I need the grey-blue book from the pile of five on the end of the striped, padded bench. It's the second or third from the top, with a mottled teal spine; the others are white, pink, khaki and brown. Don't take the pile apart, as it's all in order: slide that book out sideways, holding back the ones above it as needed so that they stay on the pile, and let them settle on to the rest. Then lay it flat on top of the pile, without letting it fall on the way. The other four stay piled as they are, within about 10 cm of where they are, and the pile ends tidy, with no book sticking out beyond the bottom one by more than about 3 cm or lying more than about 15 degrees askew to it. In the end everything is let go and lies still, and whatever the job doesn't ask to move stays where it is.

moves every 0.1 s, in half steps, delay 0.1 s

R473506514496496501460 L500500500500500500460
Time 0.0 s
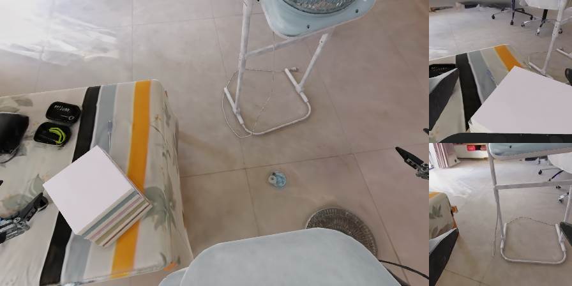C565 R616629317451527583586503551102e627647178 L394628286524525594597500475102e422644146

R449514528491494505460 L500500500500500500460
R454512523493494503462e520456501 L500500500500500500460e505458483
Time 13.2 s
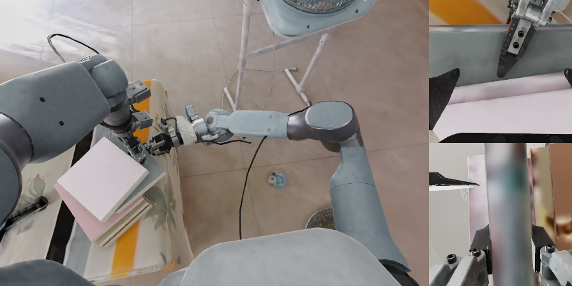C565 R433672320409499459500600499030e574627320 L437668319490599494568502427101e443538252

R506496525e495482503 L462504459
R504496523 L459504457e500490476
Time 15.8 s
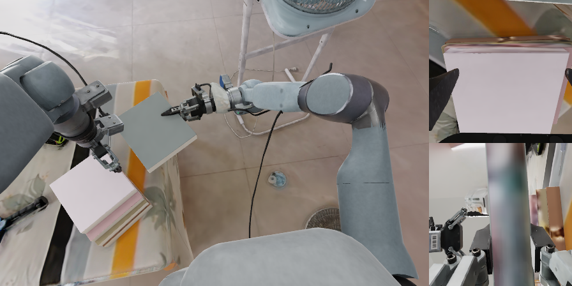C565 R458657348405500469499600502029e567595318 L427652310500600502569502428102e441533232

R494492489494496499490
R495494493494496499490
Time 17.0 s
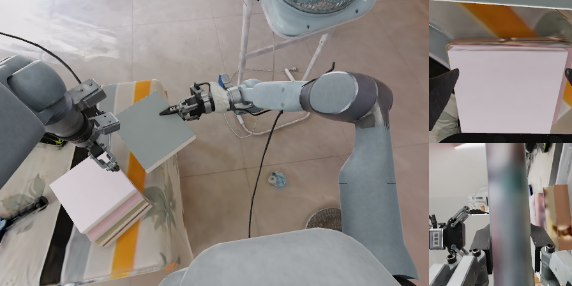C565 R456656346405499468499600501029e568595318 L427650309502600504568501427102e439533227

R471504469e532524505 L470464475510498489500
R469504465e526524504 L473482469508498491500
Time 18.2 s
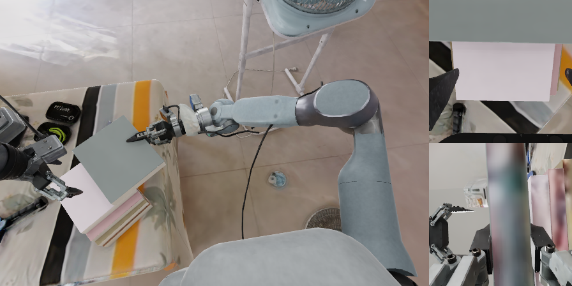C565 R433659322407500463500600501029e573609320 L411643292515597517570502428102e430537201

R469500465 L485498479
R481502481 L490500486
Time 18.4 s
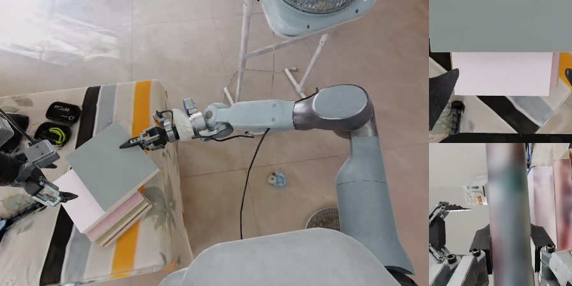C565 R430658318407500462499600501029e573612321 L410642290516597517570502428102e429538199

R487510484e508542499 L490500486503500496500
R488518486e512554500 L487500484
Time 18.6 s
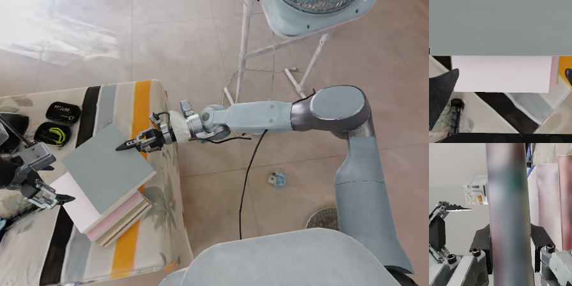C565 R428659317408500462499600502029e573615321 L409642289517597518570502428102e429539197

R490516488 L487500484
R489512490 L490500488502500498500
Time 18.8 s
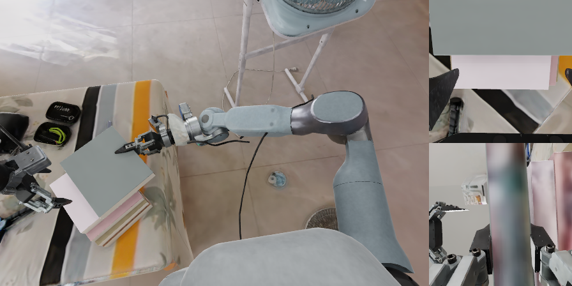C565 R427660316407499462499600501029e574618321 L408642287517597519570501428102e428539196

R491512490 L491498490e490508484
R493512491e502530498 L493500491501500496500
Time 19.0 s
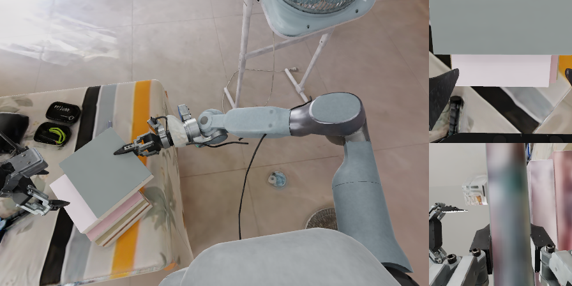C565 R426661315407499462499600501029e574620321 L406642287517596520570502428102e428540194

R495512493e504532499 L495502491
R495510495498498502490 L491500492
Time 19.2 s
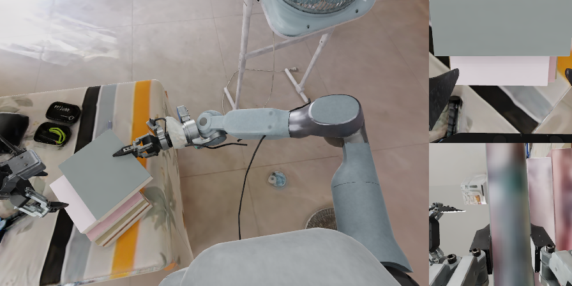C565 R426662314407499462499600501029e574622321 L406642286519596520570501428102e427541193

R495508495 L491498492
R495508493 L493498495502500498500
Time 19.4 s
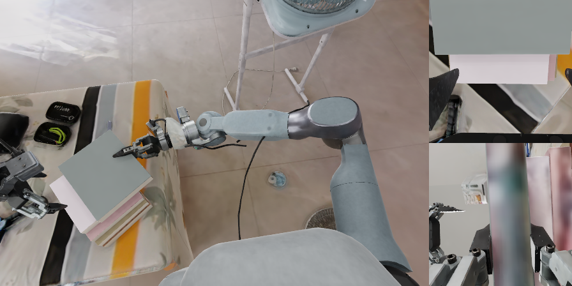C565 R425663314408499461498600500029e574624320 L406642285519596520570501428102e427541193

R497504493 L494500497
R497502495 L496500497
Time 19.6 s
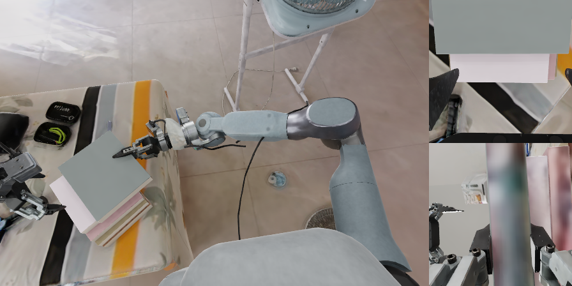C565 R425663314408499462498600500029e573624320 L405642285519596521570501428102e427541192

R499502496
R499502496
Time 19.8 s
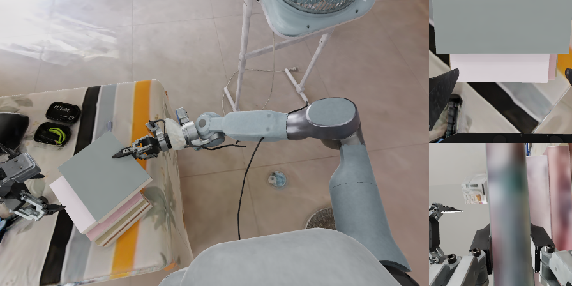C565 R425663313408499461498600500029e573624320 L405642285520596521570501428102e427541192

R498502498
R498502498
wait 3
R500500498500500500518
R500500500500500500518
R500502498500500498515
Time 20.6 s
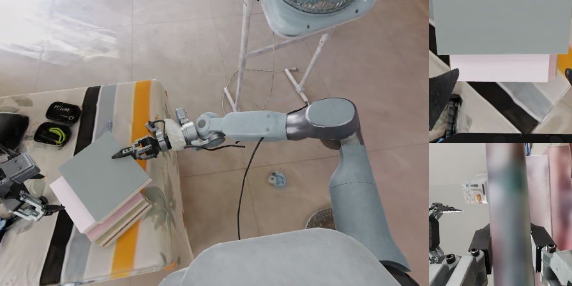C565 R425662313408498461497600500042e573624320 L405642285520596521570501428102e427541192

R502508498
R502510498
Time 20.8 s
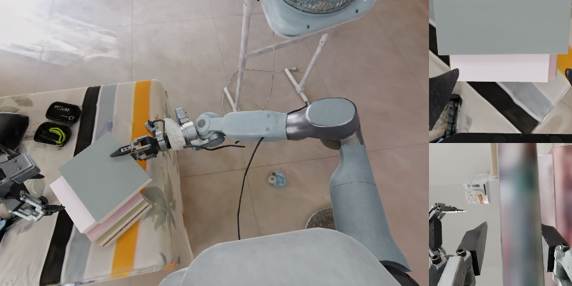C565 R425662313408498462498600500046e573624320 L405642285520596521570501428102e427541192

R502510498
R502508498
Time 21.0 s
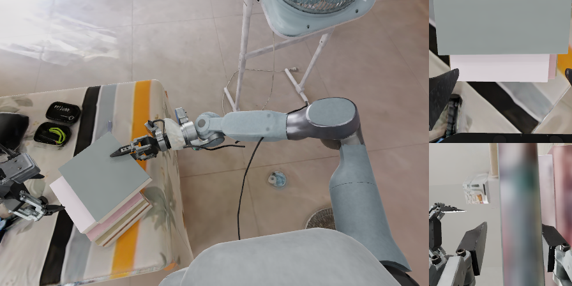C565 R425662313408498461498600500046e573624320 L405642285520596521570501428102e427541192

R528510513
R552510529
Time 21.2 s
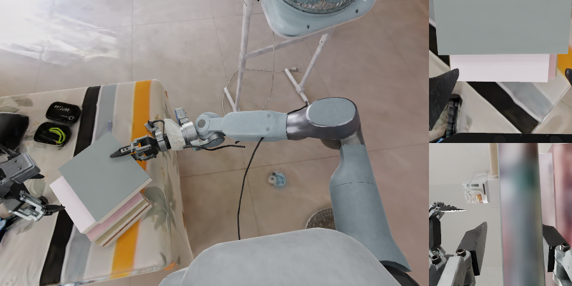C565 R427663313408499461498600500046e575624320 L405642285520596521570501428102e427541192

R563502539
R562494532
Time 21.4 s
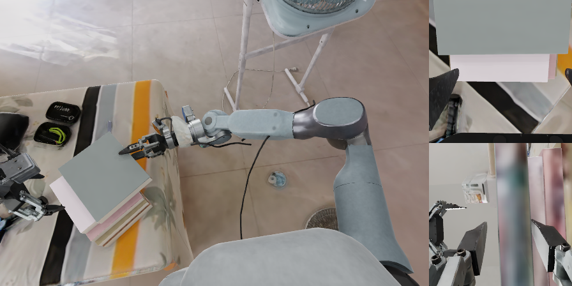C565 R433663318408499461499600500046e579623320 L405642285520596521570501428102e427541192

R545496522
R514484502
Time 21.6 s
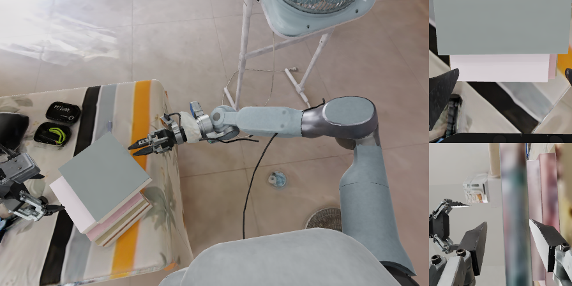C565 R438662321408499462498600501046e583622319 L405642285520596521570501428102e427541192

R490468486
R479474478e487476504
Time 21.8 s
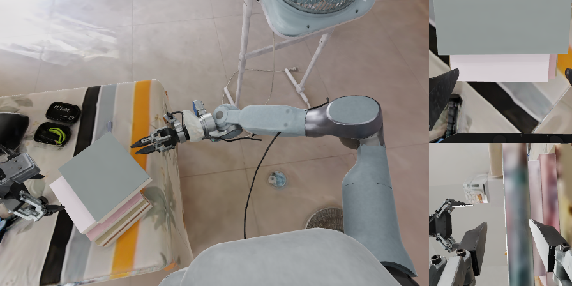C565 R438659319408499462499600500046e583620319 L405642285520596521570501428102e427541192

R474492473e481488503
R468504460
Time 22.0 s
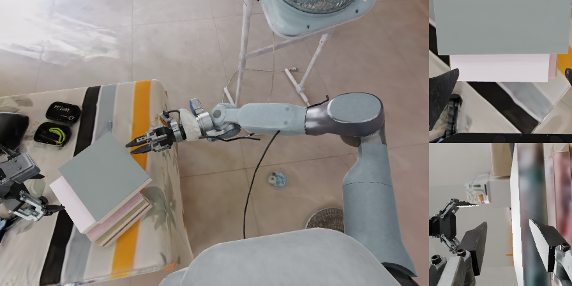C565 R435657318407499462498600501046e582618320 L405642285520596521570501428102e427541192

R461506453
R459504444
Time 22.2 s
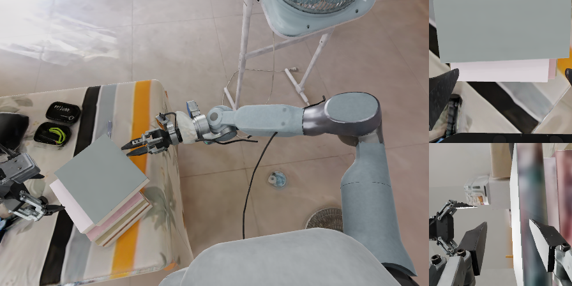C565 R432657315407499463498600501046e580618320 L405642285520596521570501428102e427541192

R460504447
R490482476e504514499
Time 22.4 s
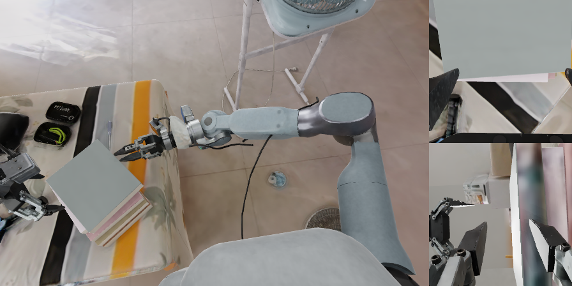C565 R428658311407499463498600501046e578619320 L405642285520596521570501428102e427541192

R517462505e529502497
R533442532
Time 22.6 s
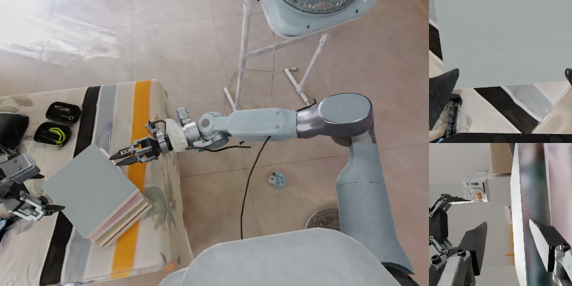C565 R429654310408499461499600500046e580619320 L405642285520596521570501428102e427541192

R536438538
R535440536
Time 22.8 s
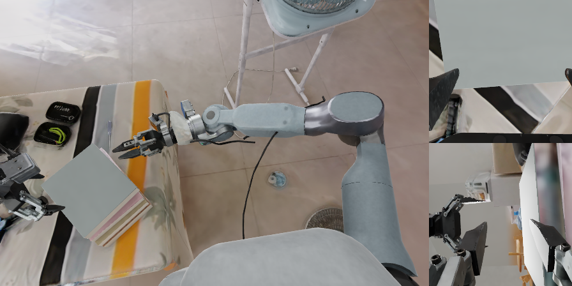C565 R433647314408499461499600500046e584616319 L405642285520596521570501428102e427541192

R531448532
R517472517
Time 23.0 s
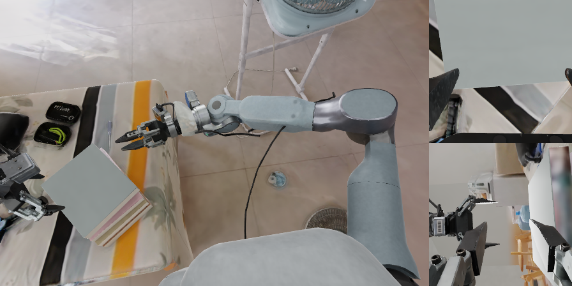C565 R436642317408500461499600501046e587615319 L405642284520596521570501428102e427541192

R503490507e504498499
R498504498e496492501
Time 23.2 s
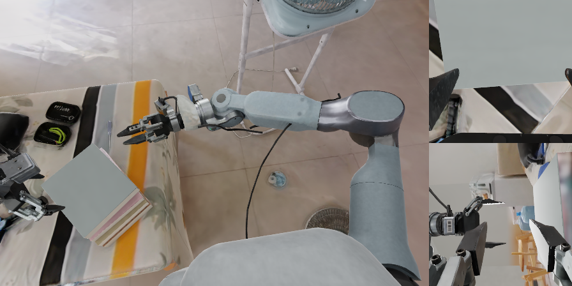C565 R437640318408499462498600501046e589616318 L405642284520596521570501428102e427541192

Re496490501
Re496490501
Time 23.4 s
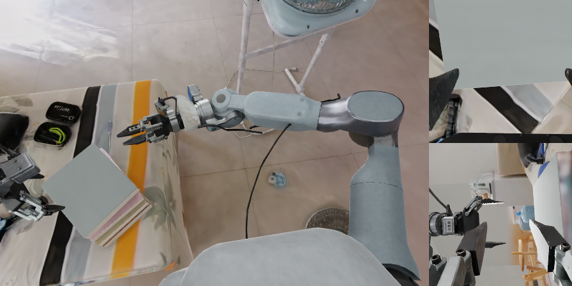C565 R437641318408499461499600501046e589616318 L405642284520596521570501428102e427541192

R500504500e496490501
Re496490501
Re496490501
Re496490501
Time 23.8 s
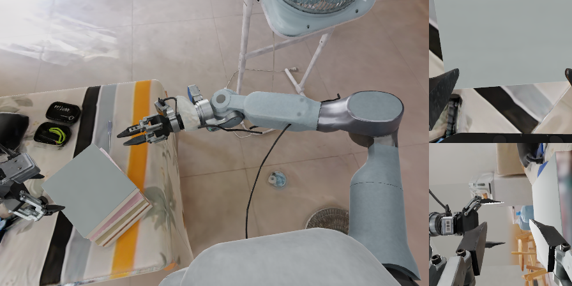C565 R437641318408499461499600501046e589616318 L405642284520596521570501428102e427541192

Re496490501
Re496490501
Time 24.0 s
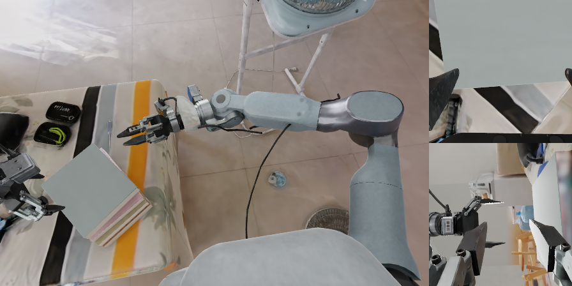C565 R437641318408499461499600501046e589616318 L405642284520596521570501428102e427541192

Re496490501
Re496490501
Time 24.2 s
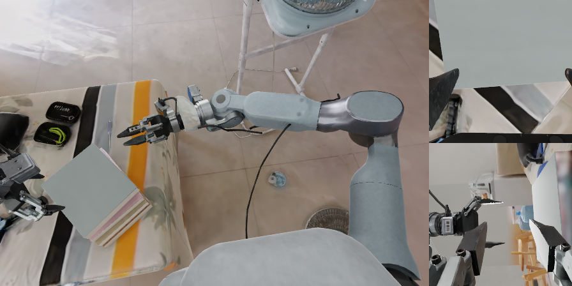C565 R437641318408499461499600501046e589616318 L405642284520596521570501428102e427541192

Re496490501
Re496490501
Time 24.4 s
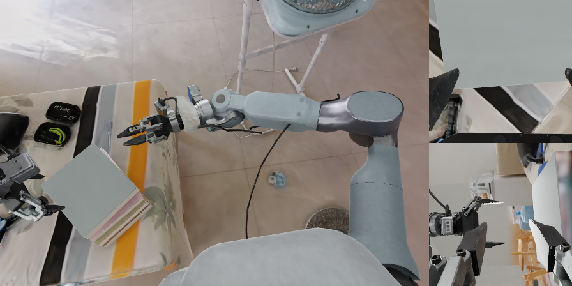C565 R437641318408499461499600501046e589616318 L405642284520596521570501428102e427541192

Re496490501
Re496490501
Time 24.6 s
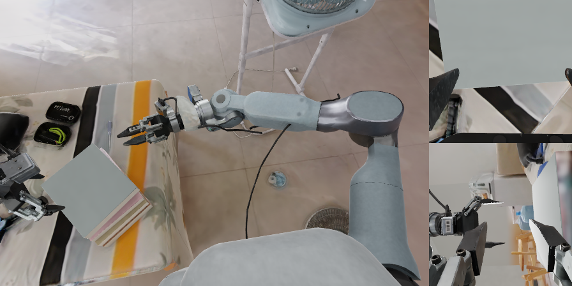C565 R437641318408499461499600501046e589616318 L405642284520596521570501428102e427541192

Re496490501
Re496490501
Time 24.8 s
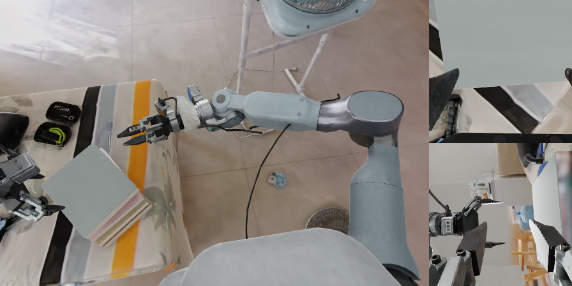C565 R437641318408499461499600501046e589616318 L405642284520596521570501428102e427541192

Re496490501
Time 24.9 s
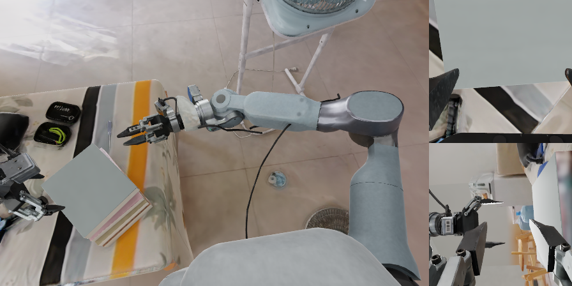C565 R437641318408499461499600501046e589616318 L405642284520596521570501428102e427541192

done
